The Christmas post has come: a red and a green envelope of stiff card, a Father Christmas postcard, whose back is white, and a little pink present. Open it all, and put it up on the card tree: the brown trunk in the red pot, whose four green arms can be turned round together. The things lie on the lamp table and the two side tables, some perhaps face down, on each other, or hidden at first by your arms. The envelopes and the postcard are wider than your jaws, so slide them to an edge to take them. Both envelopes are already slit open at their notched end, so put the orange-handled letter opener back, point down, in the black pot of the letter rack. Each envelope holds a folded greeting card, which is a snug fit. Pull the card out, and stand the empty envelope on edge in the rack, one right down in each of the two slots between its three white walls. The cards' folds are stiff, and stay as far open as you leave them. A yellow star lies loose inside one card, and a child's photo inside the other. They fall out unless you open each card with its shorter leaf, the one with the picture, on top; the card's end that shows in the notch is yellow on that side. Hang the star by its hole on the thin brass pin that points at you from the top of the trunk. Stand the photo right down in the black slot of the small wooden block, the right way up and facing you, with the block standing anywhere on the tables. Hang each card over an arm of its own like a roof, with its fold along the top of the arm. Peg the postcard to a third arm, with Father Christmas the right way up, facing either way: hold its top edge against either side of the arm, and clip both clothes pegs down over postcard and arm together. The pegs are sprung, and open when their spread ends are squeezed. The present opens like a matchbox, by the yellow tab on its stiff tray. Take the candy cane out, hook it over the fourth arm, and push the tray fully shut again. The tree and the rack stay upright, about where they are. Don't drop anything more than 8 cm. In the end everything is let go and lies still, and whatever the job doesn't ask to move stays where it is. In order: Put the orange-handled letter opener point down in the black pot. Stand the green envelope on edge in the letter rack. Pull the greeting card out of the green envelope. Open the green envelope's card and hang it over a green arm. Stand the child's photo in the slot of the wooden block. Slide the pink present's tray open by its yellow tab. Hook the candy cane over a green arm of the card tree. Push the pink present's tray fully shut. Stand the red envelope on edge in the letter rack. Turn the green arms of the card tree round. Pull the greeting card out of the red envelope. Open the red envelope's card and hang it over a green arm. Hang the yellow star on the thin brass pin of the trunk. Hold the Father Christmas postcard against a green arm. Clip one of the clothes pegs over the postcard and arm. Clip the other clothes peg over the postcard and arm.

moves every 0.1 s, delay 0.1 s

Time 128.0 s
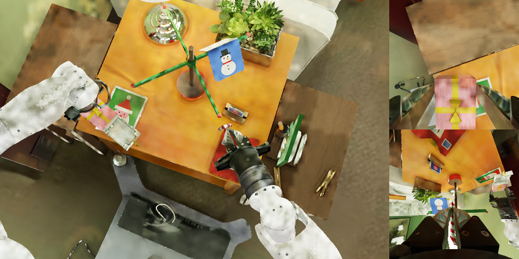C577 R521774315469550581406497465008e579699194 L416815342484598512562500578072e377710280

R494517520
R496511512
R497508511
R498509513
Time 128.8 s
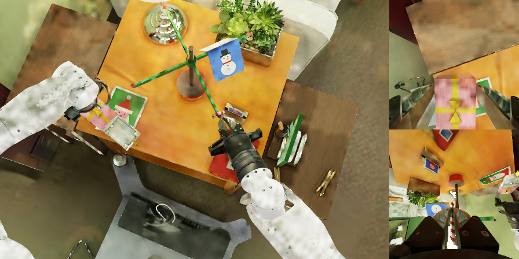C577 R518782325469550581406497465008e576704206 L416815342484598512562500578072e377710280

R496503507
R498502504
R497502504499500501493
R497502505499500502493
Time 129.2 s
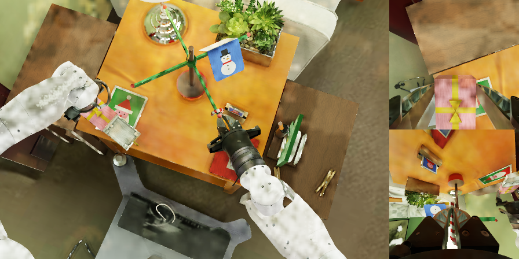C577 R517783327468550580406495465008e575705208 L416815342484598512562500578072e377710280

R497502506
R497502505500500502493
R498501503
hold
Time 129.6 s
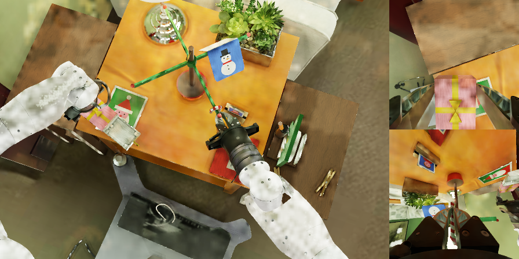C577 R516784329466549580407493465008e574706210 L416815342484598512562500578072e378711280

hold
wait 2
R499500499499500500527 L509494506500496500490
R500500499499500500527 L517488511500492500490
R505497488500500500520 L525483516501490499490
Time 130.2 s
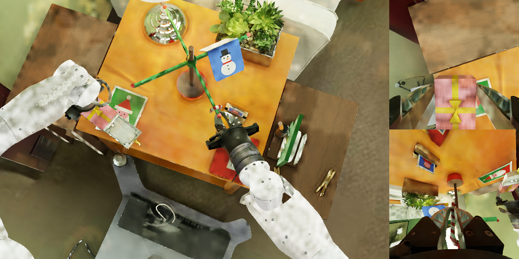C577 R516784328466550580407493465032e575705207 L420812344483598511557501582072e381711282

R511494476 L523482517501489499490
R504504473500496499489 L514489511500494499490
R493513477499491498489 L506495505
R482522484498488497493
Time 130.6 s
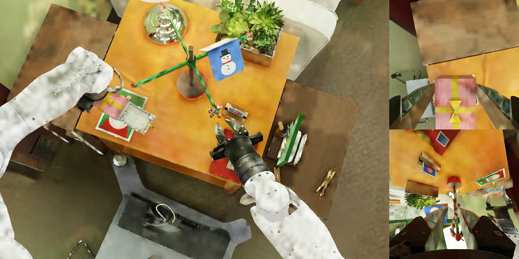C577 R515786319461551576410494457024e576705205 L424809348483598510551500586072e386711285

R480526489498488497500
R477525491498489498500
R476525492499490498500
R474525493499489498500
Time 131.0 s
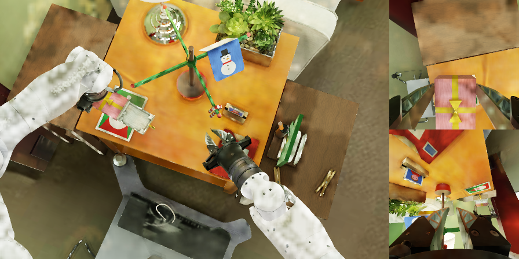C577 R508795316452553570416496445023e573707209 L424809348483598510551500586072e386711285

R473525493499489498500
R473523495500489498500
R470523496500489499500 Le500495502
R470522497500489499500 Le500494502
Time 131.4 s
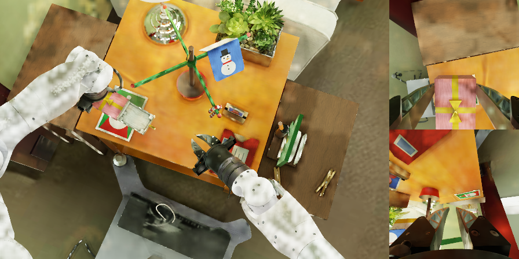C577 R496804314442555561426497433023e568712216 L425809347484598509551500586072e386711285

R469519499501489499500 L497500502
R468517502501489500500 L497500501
R467515503501489500500 L498500500
R469505510503488501500
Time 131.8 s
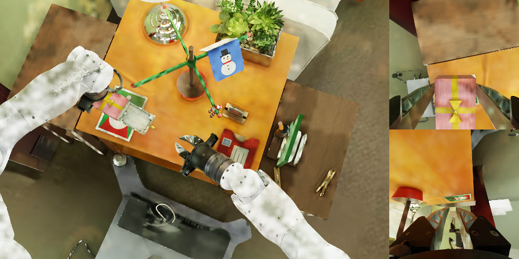C577 R483811314434554551438498422023e561716225 L424809348483598509551500586072e386710286

R471495517504487502500
R478492520504490502500
R482495517502495501500
R483499513
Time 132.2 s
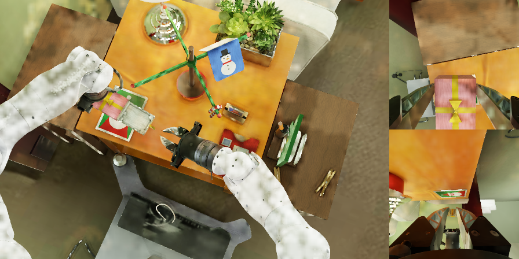C577 R472809320425550543450500414023e551720233 L424809348483598510551500586072e386710286

R481500511
R480499511
R483499510 L504500498
R486499509 L508500496
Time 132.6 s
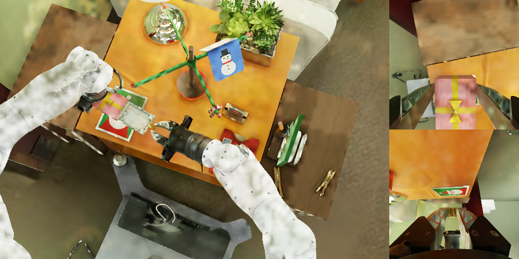C577 R465809324425550543450500413023e546721236 L424809348483598510550500587072e386710286

R487499509 L512501494
R485498509 L515501492
R484498508 L515501491
R486499507 L513501492
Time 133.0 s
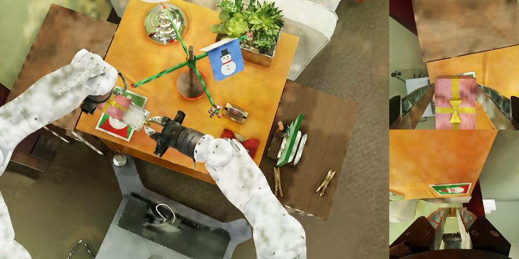C577 R460809327425551543450500414023e542722239 L428809346483598510550500587072e387710286

R491499505 L510501494
R492499505 L509501495
R492499505 L509501495
R491498504 L509501494
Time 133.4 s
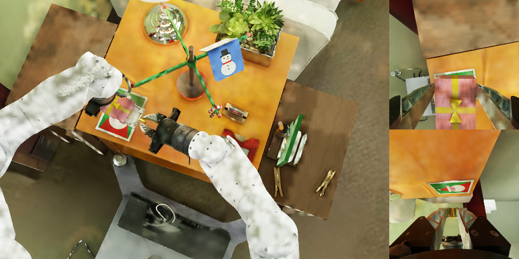C577 R457809329425551543450500414023e539722240 L431809344483598510550500587072e387711286

R493498503 L507500495
R494499503 L507501496
R494499503 L508501496
R494499503 L508501495
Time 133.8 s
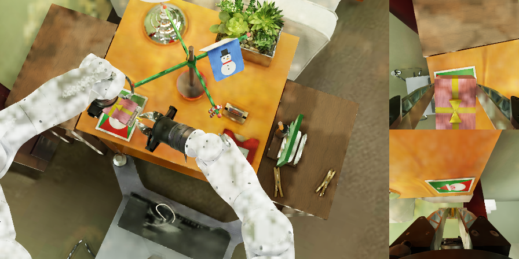C577 R455809330425551543450500414023e536723241 L432809343483598510550500587072e388711286

R493499503 L506500496
R495499502 L505500497
R497499501 L504501497
L504501498
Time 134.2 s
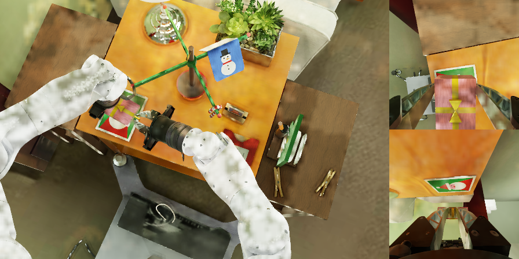C577 R454809331425551543450500414023e536723241 L433809343483598510550500587072e388711286

L504500498
L503500498
L503501498
L503501498
L503500498
L503500498
L503500498
L503501498
L503501498
L503500498
L503500498
L503500498
R510499494 L504500498
R520500488 L504500498
R529503485499502498540 L502501499
R532508484497503496540
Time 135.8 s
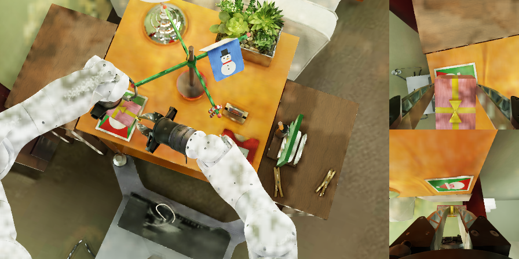C577 R459808328426550544449500414036e541721239 L434809342483598510551500586072e388711286

R527508484495504494540 L484504503500497500490
R524508486494506493520 L470508505500494500490
R521506486494506493508 L459511507500492500490
R515505490496504496500 L473508504500495500490
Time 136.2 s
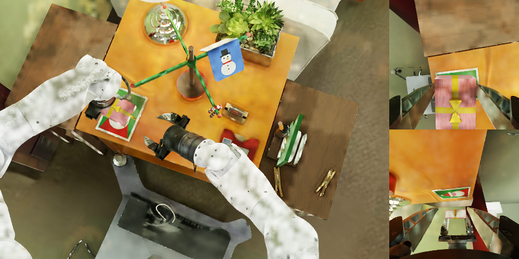C577 R468810322434559546442498419075e550717236 L425812343484598508545500589072e385711284

R517504490496504496500 L473507504500495500490
R522506487495506493500 L469508505500494499490
R527506485494507492500 L458510506500492500490
R517504488496504496500 L472507504500495501490
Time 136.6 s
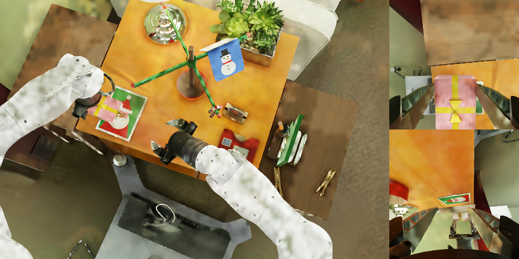C577 R474811319442566547436497423075e554714233 L415815345484599507539500592072e381711282

R509502494490511505500 L474507504500495501490e494507493
R505503498483520512500 L469508506500494500490e493508491
R504503498481523514500 L460512504500492500490
R504503498488514509500 L472507504500494500490
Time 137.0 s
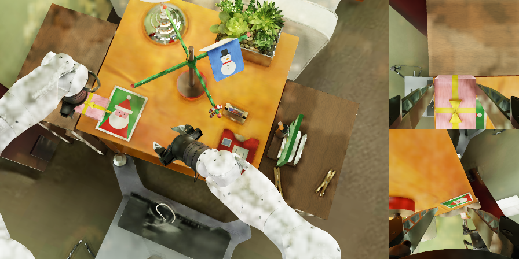C577 R475811318443568547422474443075e557715231 L404818347484599506532500595072e379713280

R504502498488514509500 L472507503500495500490
R505503498483520513500 L468508505500494499490
R505503498480522515500 L458510505500492501490
R504503498487514509500 L471506504500494501490e499509494
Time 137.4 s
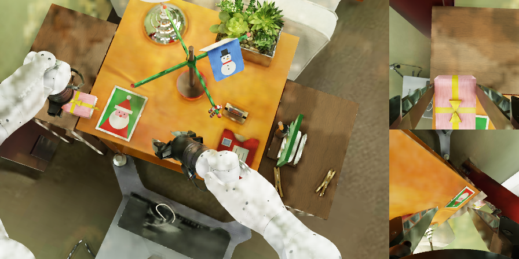C577 R475811317442567546419448475075e557720227 L391821349484599504524500597072e378714278

R505502500488515509500 L474507503500495500490e501511495
R505503498483520512500 L472510503500494499490
R503503497481522514500 L460511504500492500490
R503502498488514509500 L473507503500495500490
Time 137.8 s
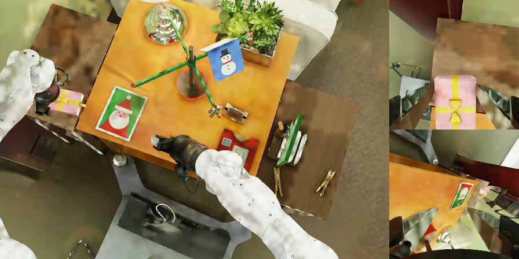C577 R475811318443568547426433507075e557723224 L382824350485599503518500598072e378717278

R504503498483519513500 L488508501
R504503498474530520500 L498512501
R505503500471535523500 L498514500e512513501
R505502499470536523500 L496514499e513513500
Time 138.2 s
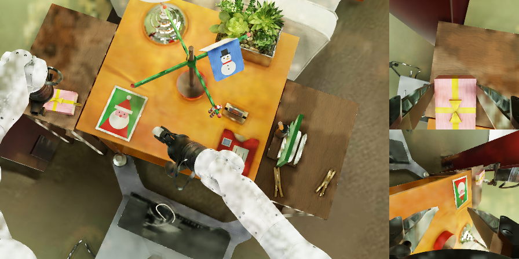C577 R475812317443568546464429560075e555729220 L379829350484599503517500599072e381719278

R504502499470536523500 L499510498
R502501499471535524500 L497504499
R501501499471535524500 L496500501
R503502500470535523500 L497500501
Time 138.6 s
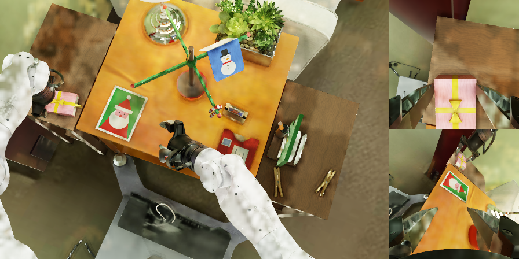C577 R475811317443568546518455588075e552735216 L379831350485599502517500599072e383721278

R503502500470535523500 L497500501
R504502500471535523500 L498500501
R504503500471536524500 L497499501
R504503501470536524500 L497499501
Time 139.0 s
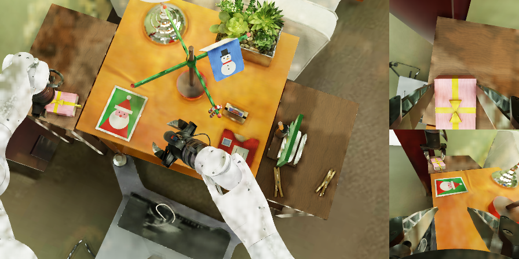C577 R475811317443568546568508573075e545742212 L379831350485599502516500599072e383721278

R503503501470536524500 L497499501
R503501501470536523500 L497499501
R516503492481526510500 L497500501
R528503486491515497500 L497500501
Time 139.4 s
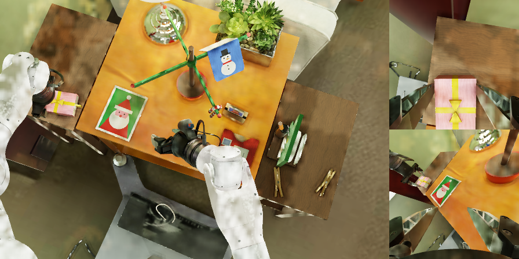C577 R477812316445570546584549524075e536750206 L379831350485599503516500599072e383721278

R530502483495509493500e507503481
R530501483495508493500e512500484
R535505481494508490500
R532504481495508491500
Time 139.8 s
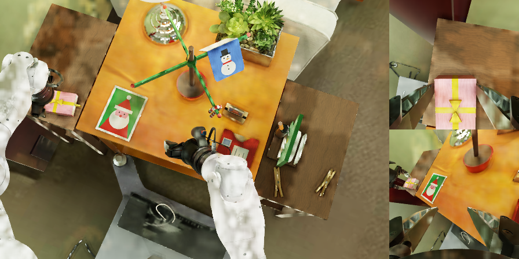C577 R491812309461580546591541507075e537751199 L379831350484599503516500599072e383721278

R533502482496507491500
R534503480495508490500e518494488
R533503481495508490500
R532502482495508490500
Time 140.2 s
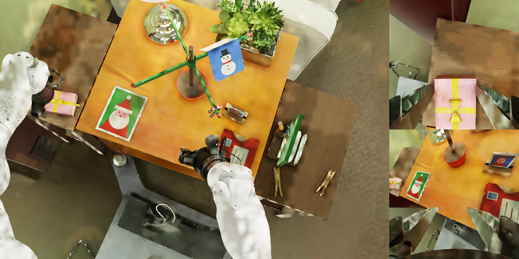C577 R502813302474586544595531495075e540751194 L379831350484599503516500599072e383721278

R533502481495509490500
R529501485497508491500
R525501486497508492500e510496494
R524501487497508492500e514493498
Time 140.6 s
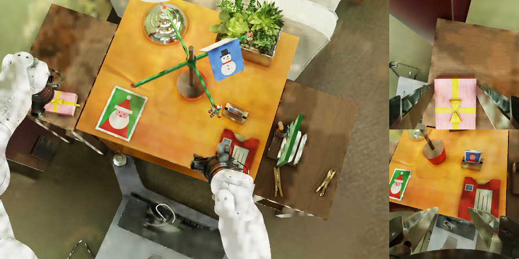C577 R513813296489591541596520481075e541751191 L379831350484599503516500599072e383721278

R525501489497506491500
R517501491498505493500
R513501493498505495500e512493503
R510502494498504495500e517490505
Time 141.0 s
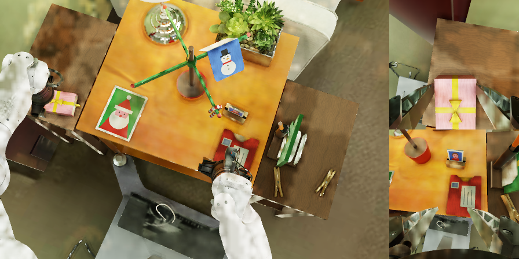C577 R520813292502592538595510472075e544749191 L379831350484599503516500599072e383721278

R515501495499503493500
R510501495499503495500
R509501495499503497500e512492505
R507502496499502497500e515489506
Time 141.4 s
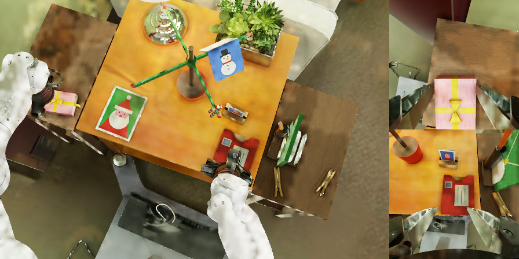C577 R522813291507593537594506467075e547747192 L379831350484599503516500599072e383721278

R512501496499502495500
R510502495498502496500
R507501497499502497500
R503501499e508494504
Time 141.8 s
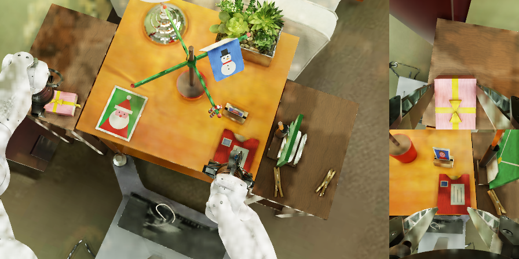C577 R525813290512593535594501465075e550745194 L379831350484599503516500599072e383721278

R502501499e508494503
R505501498
R504502498
R504502498
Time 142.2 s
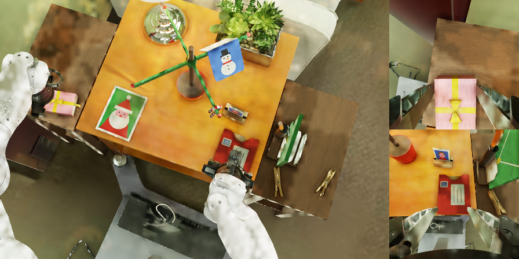C577 R525814291513593535594501465075e551744197 L379831350484599503516500599072e383721278

R504501498
R504501498
R503501498
R503501499
R503501499
R503501499
R503501498
R503502498
R503502499
R503501499
R503501499
R508506512499500500500 L500501500
R513511525498500500500 L500502500
R516512533498501500500 L500503500
R515512533498501500500e500489533 L500502499500500500519
R516513532497500500500e501486535 L500500499500500500519
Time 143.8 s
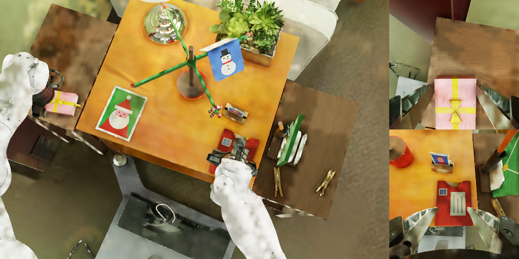C577 R529818303511594533594502465075e549742206 L379832350485599503516500599080e383721278

R519513532 L499500499500499500517
R517513532498501499500 L499491499
R516514531497501500500 L500481499
R516513531e491481538 L501476500
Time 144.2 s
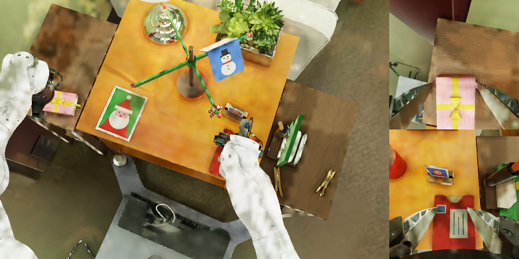C577 R534822315510595530594501466075e547737219 L379828350484599503515500599090e381720277

R517515530497501499500e489478539 L506474500500505500460
R519517529497500498500 L511473500500510499460
R514512518 L508482501501507499460
R510514505 L511483501501510499471
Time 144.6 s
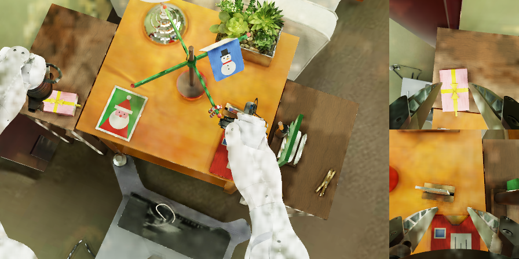C577 R538828326509596528594501466075e541731232 L382818351486599505526498597040e374715275

R506519500 L516479501501517499483
R503514493 L520474503502520499494
R502505488 L520474503503519499500
R498501483 L521474501503520499500
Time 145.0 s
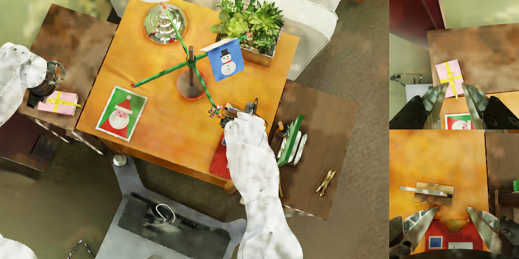C577 R538832324510596527594500466075e540731232 L389809352490599511547495588029e371711274

R496501479e519505481 L520474501502520500500
R495501478e519503482 L521474501502519500500
R497502477 L521474501503519499500
R497503481 L520474500503520500500
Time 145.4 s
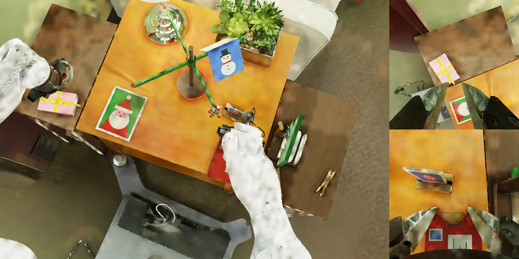C577 R536832317510595528594500465076e545733226 L398799353495598517570492571029e367707273

R498503486 L521474501503520500500
R501502492 L523475500503519500500
R502502496 L522475500503519500500
R504490500500501500489 L523476499503519500500
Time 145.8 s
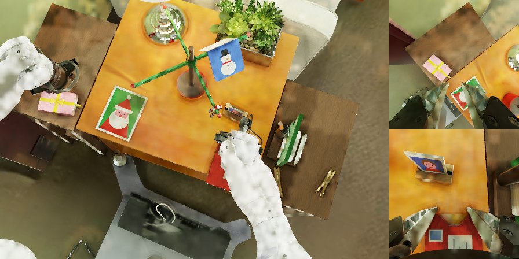C577 R534832314510596528594500466076e548734222 L407789352500598521587490548029e365703272

R505477502501502500489 L523476500503519500500
R504476498508506502493 L523477499503519500500
R502483491513509504500e525502465 L523477499504519500500
R501494479513510505500e525504456 L523478498504519501500
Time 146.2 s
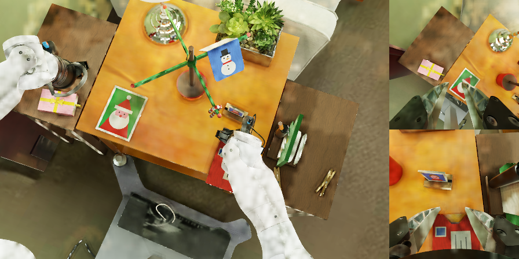C577 R534824314509593537591508458065e552735215 L417780352506597524597488521029e364701272

R500494479514509505500 L524479498504519501500
R497494477514509506500 L525480498504519500500
R498494475514510507500 L526481497504519500500
R497494474513510507500 L526483497504519500500
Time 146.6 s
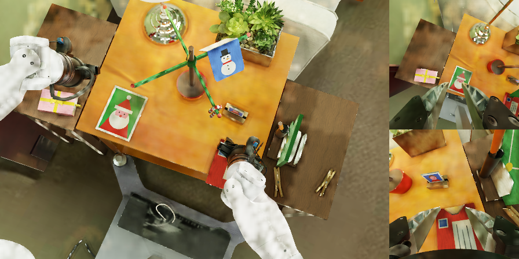C577 R533820306508582556581528448065e560736196 L427771351513595527599489490029e365700273

R498495474513510507500 L527484497504520500500
R496496474513509508500 L527486497504519500500
R496497472513509509500 L528487496505519500500
R497498472513509509500 L528489495505519500500
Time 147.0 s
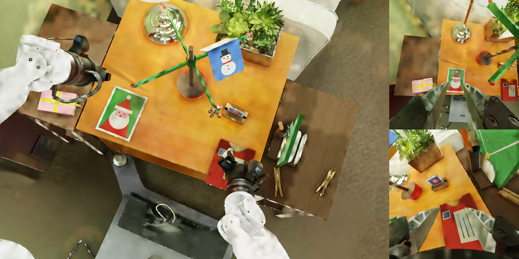C577 R531817297507570571568549446065e562735180 L439766350521593529592490462029e366697274

R497498472513508509500 L528491495505519499500
R496500472512508509500 L525493496505519500500
R496501472512508510500 L524495496505518501500
R496502473512507511500 L525497496506518501500
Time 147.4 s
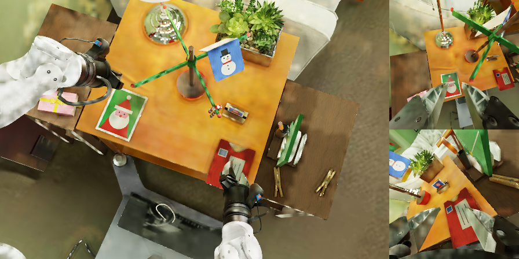C577 R528815289507557582555566450065e561733170 L448763348529591529580493441029e367692277

R498504473512507510500 L527500495506519500500
R499507474512507510500 L529504493506519500500
R497509474512507511500 L529507494506518500500
R498510476512506511500 L518505495503510499500
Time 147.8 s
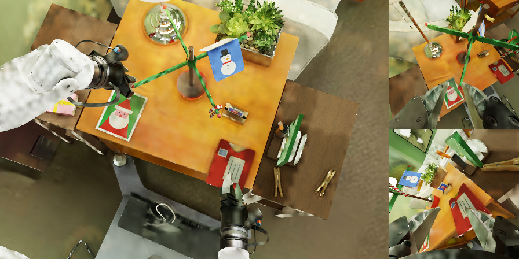C577 R526815281507540591538583460065e556735161 L460763347537588529561500421029e369690279

R499512478511506511500 L505504496
R500514480511505512500 L499502499e501490501
R499514482512505512500 L499502499e501488502
R501517485511504510500 L497500501
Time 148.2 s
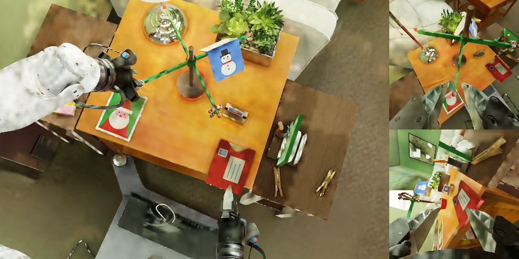C577 R525818273507521597518596478065e546741157 L462764346538588528560500420029e370689280

R500518489509503509500
R502516492507503507500
R502513494506502505500
R502510496505501504500 Le501492501
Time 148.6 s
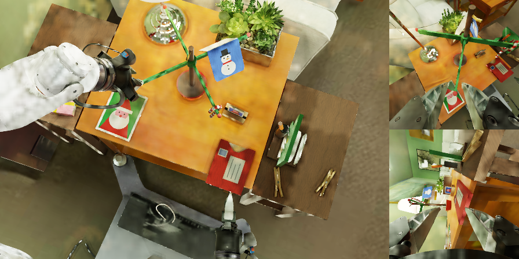C577 R524823271509511599506599488065e537747159 L461764346538588528560500420029e370687280

R502509497504501504500 Le502490502
R501509497504501503500
R501509498504501503500
R502508498503501503500 L502500499
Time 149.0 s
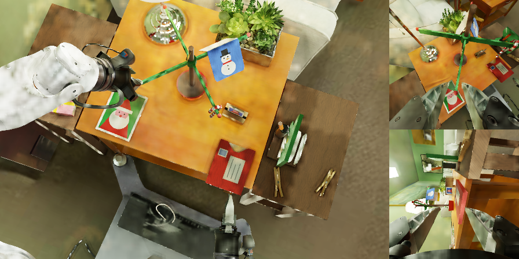C577 R524825270509505599501600494065e532750162 L461764346538588529560500420029e370685280

R502505498 L502500499
R501503498 Le502495502
Le502495501
hold
